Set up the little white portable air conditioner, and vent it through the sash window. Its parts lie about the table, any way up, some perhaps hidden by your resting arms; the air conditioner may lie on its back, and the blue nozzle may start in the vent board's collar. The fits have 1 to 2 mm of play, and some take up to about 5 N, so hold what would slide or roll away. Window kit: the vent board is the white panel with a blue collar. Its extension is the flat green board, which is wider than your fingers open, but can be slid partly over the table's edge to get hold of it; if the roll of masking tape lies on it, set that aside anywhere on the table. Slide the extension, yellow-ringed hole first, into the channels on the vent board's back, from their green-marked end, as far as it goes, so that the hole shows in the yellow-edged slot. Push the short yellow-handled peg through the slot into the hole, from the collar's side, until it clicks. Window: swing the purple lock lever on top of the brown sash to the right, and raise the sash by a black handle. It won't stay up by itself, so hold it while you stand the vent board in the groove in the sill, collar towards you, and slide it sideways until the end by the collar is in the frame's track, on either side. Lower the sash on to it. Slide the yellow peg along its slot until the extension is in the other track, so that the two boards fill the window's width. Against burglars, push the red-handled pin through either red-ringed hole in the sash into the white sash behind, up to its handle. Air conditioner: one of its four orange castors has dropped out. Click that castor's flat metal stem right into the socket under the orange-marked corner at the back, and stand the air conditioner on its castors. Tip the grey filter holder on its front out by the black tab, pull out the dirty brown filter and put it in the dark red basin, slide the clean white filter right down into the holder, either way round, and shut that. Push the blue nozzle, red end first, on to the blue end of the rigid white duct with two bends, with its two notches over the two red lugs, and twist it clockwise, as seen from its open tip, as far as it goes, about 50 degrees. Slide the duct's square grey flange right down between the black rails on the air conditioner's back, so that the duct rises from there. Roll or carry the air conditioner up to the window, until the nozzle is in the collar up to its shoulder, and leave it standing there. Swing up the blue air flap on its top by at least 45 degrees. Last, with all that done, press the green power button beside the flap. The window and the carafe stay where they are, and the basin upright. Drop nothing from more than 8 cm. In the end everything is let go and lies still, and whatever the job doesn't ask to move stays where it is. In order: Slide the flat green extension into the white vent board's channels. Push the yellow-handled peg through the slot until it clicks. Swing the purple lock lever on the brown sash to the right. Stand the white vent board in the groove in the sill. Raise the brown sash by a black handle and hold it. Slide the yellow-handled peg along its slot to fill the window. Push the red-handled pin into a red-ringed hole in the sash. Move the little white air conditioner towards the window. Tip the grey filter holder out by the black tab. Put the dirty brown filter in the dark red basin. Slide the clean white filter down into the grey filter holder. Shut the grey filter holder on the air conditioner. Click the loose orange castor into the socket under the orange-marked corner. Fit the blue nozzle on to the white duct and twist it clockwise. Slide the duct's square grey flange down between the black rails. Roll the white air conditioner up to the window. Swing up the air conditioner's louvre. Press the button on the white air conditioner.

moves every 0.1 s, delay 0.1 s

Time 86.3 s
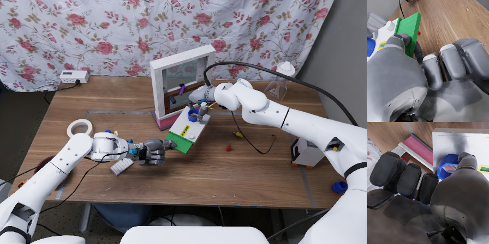C554 R518692398506600495530493405045e604622313 L496700367600498499502600500007e392658283

L503500506
L504500507
L504499507502500501496
L503499507
L503499508
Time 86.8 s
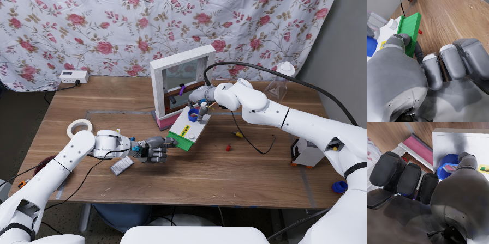C554 R518692398506600495530493405045e604622313 L497700369600498499502600501007e394659285

L503499507500499499496
L503499507
L504499507
L504499507
L502499504
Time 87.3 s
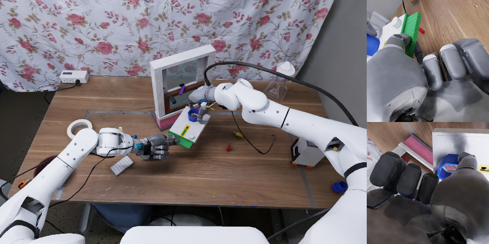C554 R518692398506600495530493405045e604622313 L499700372600498500502600501007e396660287

L500499503
L500499502
L500499502
L500499502
L500499503
L500499502
L499499502
L499499502501499500519
L499499501501499500519
L499499501500499500513
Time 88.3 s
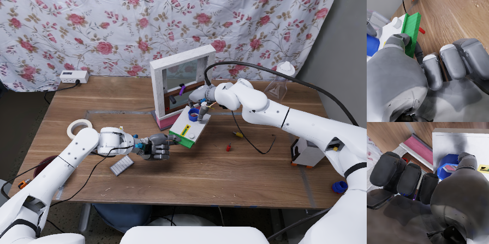C554 R518692398506600495530493405045e604622313 L499699373600497500503600502014e396660287

R502500503 L499502496
R503500504 L500503496
R503500503 L500502498
R502499502 L500502498
L500502498
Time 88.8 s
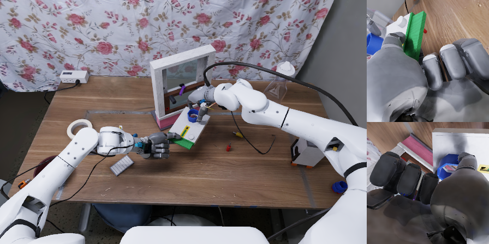C554 R518692398506600495531493405045e604622313 L499699373600497501503600502021e396660287

L500501498
hold
hold
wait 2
L486501500
L473501500
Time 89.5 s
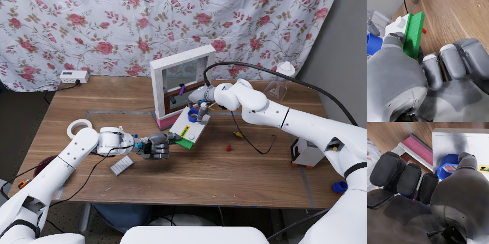C554 R518692398506600495530493405045e605622312 L499699372600497500503600502021e395660287

R499497486 L468502502500500501500
R499494471 L472501503
R498493461 L475500502
R498497473 L483500502
R497498473 L492501502
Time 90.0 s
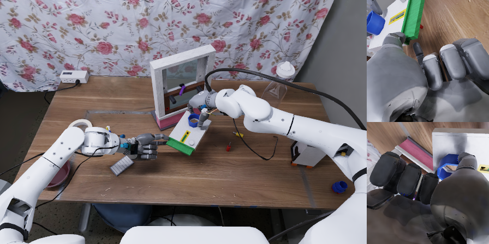C554 R518689389506600495530494405045e609621309 L487699372600498499502600501021e391655284

R497497466 L498499503
R497495460 L499499502
R498498473 L499499502
R495499474499499501490 L500499502
R494499468
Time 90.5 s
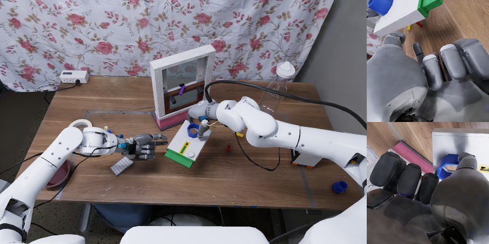C554 R517687375506600495530494405045e613620304 L486700372600498500502600501021e390655284

R492500460498499501490
R494501472
R493505474499499501490 Le498495502
R491507470499500502490 Le497495502
R490509468
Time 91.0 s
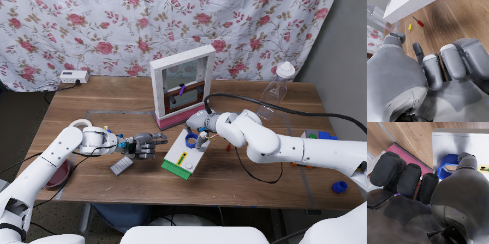C554 R514686362504600495530494405045e615622301 L485699373600498500502600502021e390654284

R492521484 L501501498
R494532499 L501501498
R497527499e496518500
R499527503e496517499
R498529512
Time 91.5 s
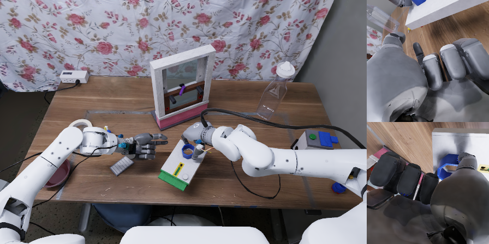C554 R511696358503600494531493405045e614627301 L486700372600498500502600501021e390654284

R499535516
R499525508
R499526508
R497530513499500501490
R500537515
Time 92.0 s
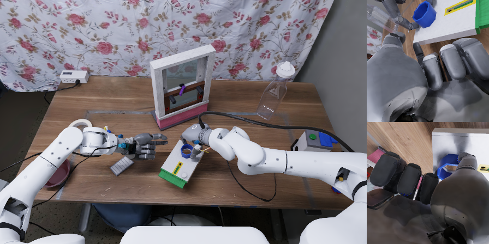C554 R511708365502600494531494405045e611633303 L485700372600498500502600501021e389654284

R500526507
R499525506
R497526508
R499529508
R499522504
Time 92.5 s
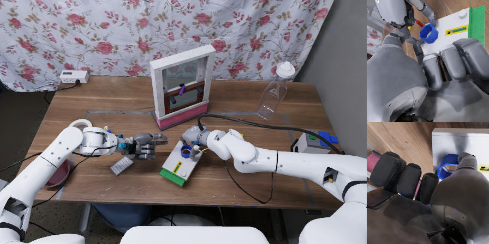C554 R511721372502600494530493405045e607638304 L485700373600498500502600501021e389654284

R498518500
R498516498
R499516497
R499514497
R498511498
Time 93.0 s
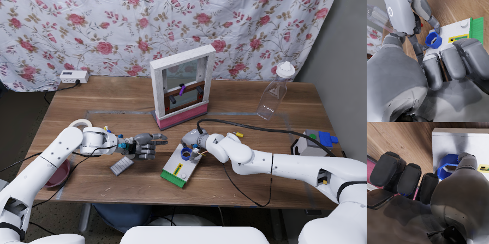C554 R511729373502600493530493405045e605642304 L485700373600498500502600501021e389654284

R498508497
R498507497
R498508497
R498509498
R498508497
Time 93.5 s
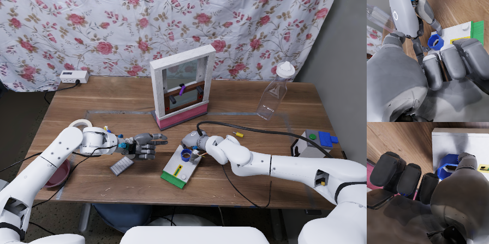C554 R511732373502600493530493405045e604643304 L485700373600498500502600501021e389654284

R498505497
R498503497
R498503497
R498503497
R499503497
R500502497
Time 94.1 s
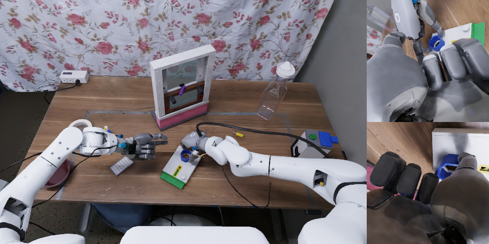C554 R510733373502600493530493405045e604644304 L485700373600498500502600501021e389654284

hold
hold
R500500499500499500519
R501500499500499500519
R502500499500500500517
R502499501
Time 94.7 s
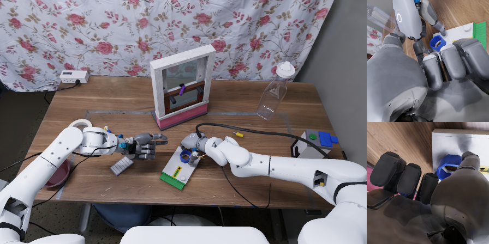C554 R510733372502600493531493405056e604644304 L485700373600498500502600501021e389654284

hold
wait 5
R500481501
R500463503
R501459513501503504500
R503467520502506507500
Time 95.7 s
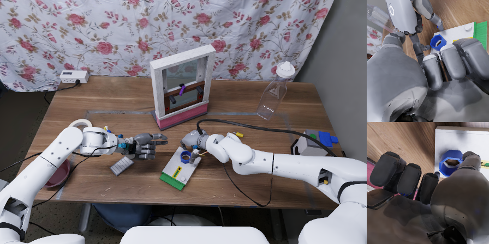C554 R511726372501600492530492405058e606641304 L485700373600498500502600501021e389654284

R509483526501510510500
R510493529501513512500
R519500531501514512500
R523502529500515513500
R530503526500514511500
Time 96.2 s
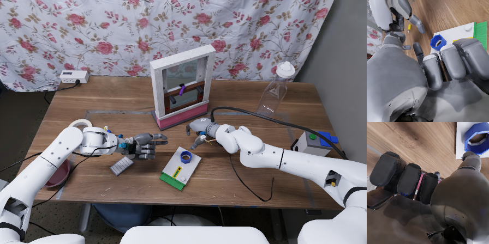C554 R515719384480598495513498401058e610641300 L485700373600498500502600501021e389654284

R534503522501513508500
R530502517501511506500
R531502515501511506500
R532502515501511506500
R536503516501511505500
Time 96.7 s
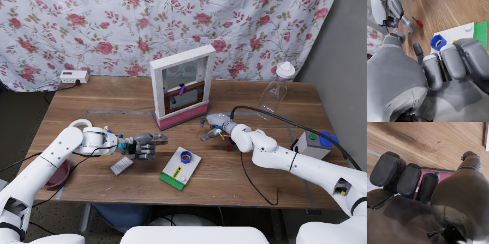C554 R529719394465594502492500400058e614642294 L485700373600498500502600501021e389654284

R536504513501510505500
R537505510501510504500
R538507508500510504500
R537508505501510503500
R539509504501509502500e506504485
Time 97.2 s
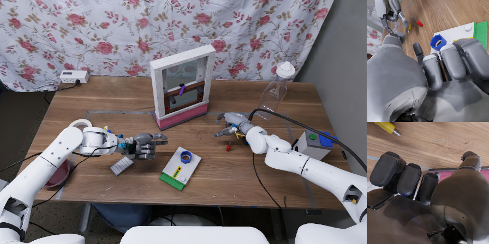C554 R546721399458590511475500403058e617642288 L485700373600498500502600501021e389654284

R539510502500509502500
R526507501500506501500
R525507501501506501500
R530506502501507502500
R538509502501508501500
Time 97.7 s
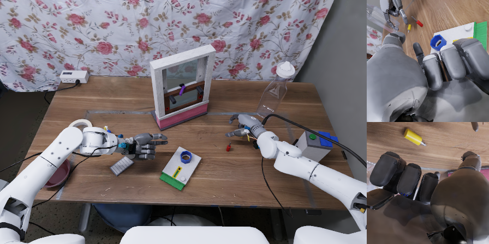C554 R560724400457588517463500407058e619643283 L485700373600498500502600501021e389654284

R527507501500506501500
R520506501500504501500
R518504502501504501500
R520504502501505501500
R516504500500504500500
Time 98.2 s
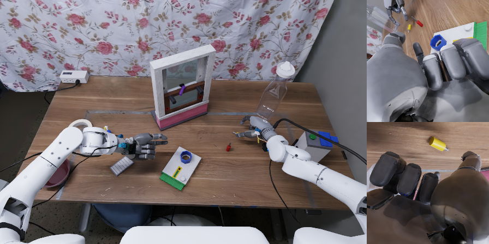C554 R572726401457587522454500411058e621642280 L485700373600498500502600501021e389654284

R513503500
R511502501500502500500
R510502501
R509502501500502501500
R509502501
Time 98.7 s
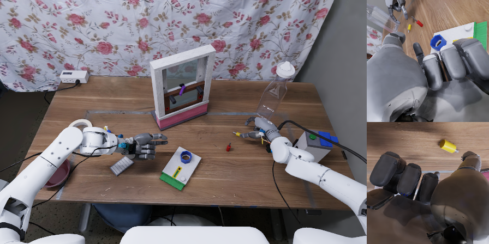C554 R577727401457587524451500413058e621642279 L485700373600498500502600501021e389654284

R509502501501502500500e500505495
R506501501e499505496
R503502500
hold
hold
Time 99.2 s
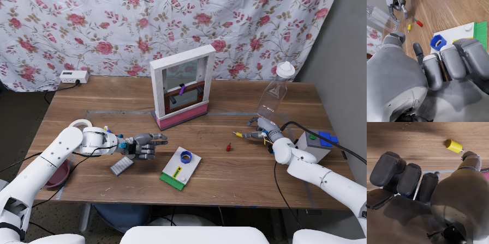C554 R580728401457587526449500414058e621643278 L485700373600498500502600501021e389654284

hold
R497508502500499500478
R494515504500497501478
R491518504499497501491
R492518503
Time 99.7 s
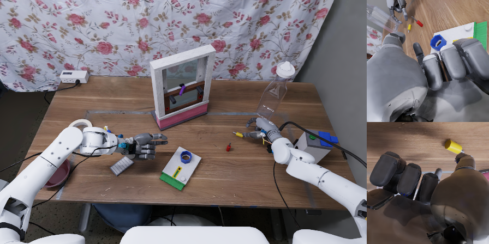C554 R578731403456586525451501413037e620645279 L485700373600498500502600501021e389654284

R492513504
R493508503
R495507502
R497507502
R497507502
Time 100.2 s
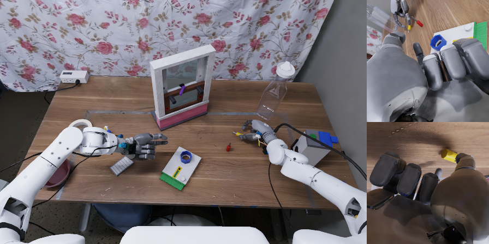C554 R576736404456587524452500412037e617649281 L485700373600498500502600501021e389654284

R496507502
R496507502
R496506501
R498503501
hold
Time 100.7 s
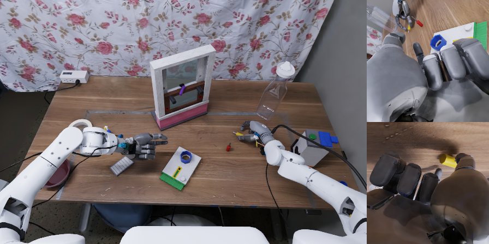C554 R574739405456587524452500412037e615651282 L485700373600498500502600501021e389654284

hold
hold
R499502500
R500504500
R500505499
R500505499
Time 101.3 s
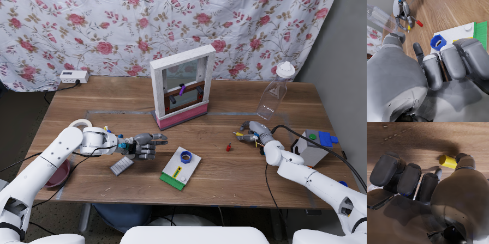C554 R574740405456586524452500412037e615652283 L485700373600498500502600501021e389654284

R500505499
R500506499
R500504499
R500504498
R500500500
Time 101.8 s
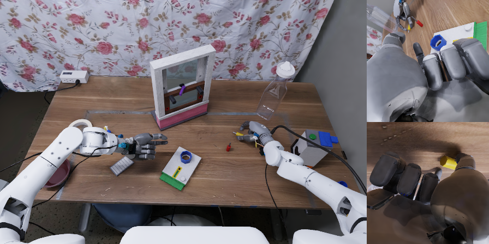C554 R574740405456586525452500412037e614653283 L485700373600498500502600501021e389654284

hold
hold
hold
R500502499500500500462
R500502499500500500462
R501503498500500500490
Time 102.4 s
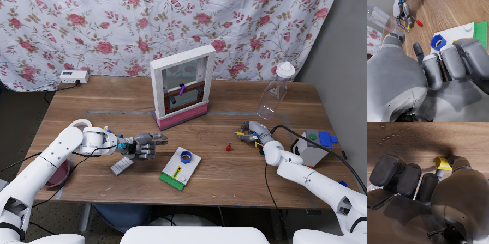C554 R574740406456586524452500412013e614652283 L485700373600498500502600501021e389654284

R501503498500500500490
R500503498500500500490
R501503498
R500503498
R500503498
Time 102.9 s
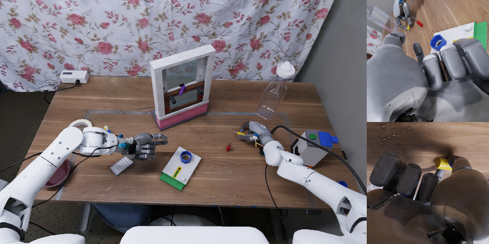C554 R574740406456586525452501412013e614652283 L485700373600498500502600501021e390654284

R500502498
R500502498
R500502498
R500502498
R500502499
R500502499
R500487499 L497510499501508500500
R500472498 L495520498503515501500
R493464498502496495490 L494524500502516502500
R486461499505493491490 L497522499502516502500
R477466494506490489490 L498522499502516502500
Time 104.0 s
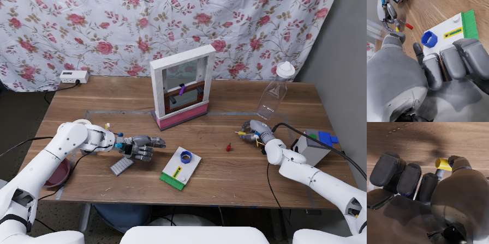C554 R573734403460589523455502411013e618648281 L483708372598501481500600506021e393653290

R474473489505489487490 L498523498502517502500e510488527
R472476487505489486490 L498524499502517502500e513489528
R471475488506488486490 L496525499502517502500
R470476487505488486490 L497525498502517502500
R472477487505489486490 L496526498503517502500
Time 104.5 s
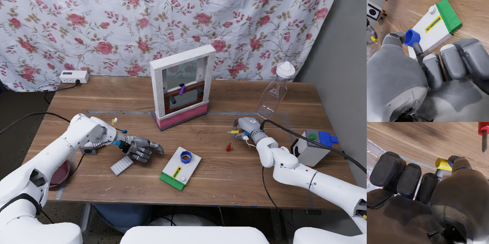C554 R561723396479595524475519405013e620643280 L481719371588506452499599511021e399650302

R471479487505488487490 L498515500502510501500
R472482486505488486490 L500506501
R473487486505489486490
R471490486505489487490
R469494485505488486490
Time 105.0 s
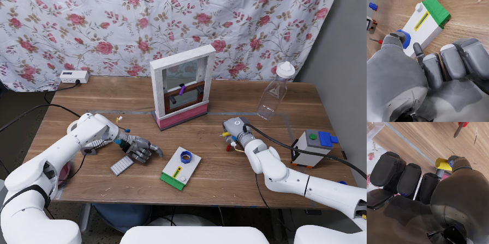C554 R550717389500595530501530405013e620642281 L480724370582508443500599513021e404650308

R470495485504488486490
R470497485504488486490
R471496486505488486490e493510506
R470498485504488486490e492510506
R471500484503489487490
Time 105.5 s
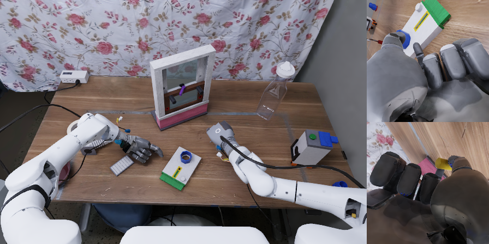C554 R537715382519590540529533410013e617645285 L480725370581508443500599513021e404650308

R470499484504488486490
R470497485505488486490
R470497485504488486490
R471497486504488486490
R471496486505488485490
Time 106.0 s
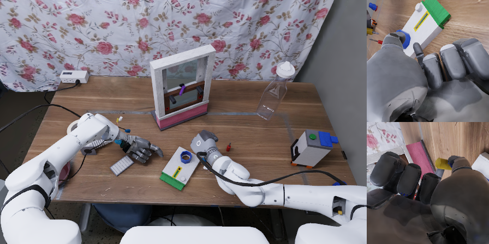C554 R524716374533580550553528420013e612649290 L480725370581508442500599513021e404650308

R471496486505488485490
R470496485504487486490
R471495487505487486490
R472495487505488485490
R471496486505488485490
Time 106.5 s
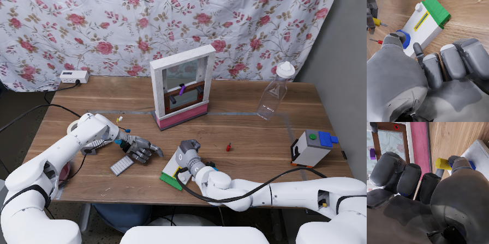C554 R512716366541566563574516435013e606652297 L480725370581508442500599513021e404650308

R470495487505488485490
R472496488505488485490e478507515
R482495494504492491490e487506507
R490505499502496497490
R496512502
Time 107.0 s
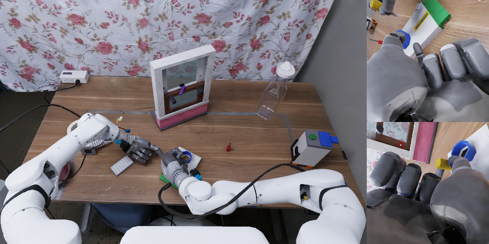C554 R501716360543553574586502449013e597655303 L480725370581508442500599513021e404650308

R496516500501499498490
R497513499
R497510500
R499507502
R498506502
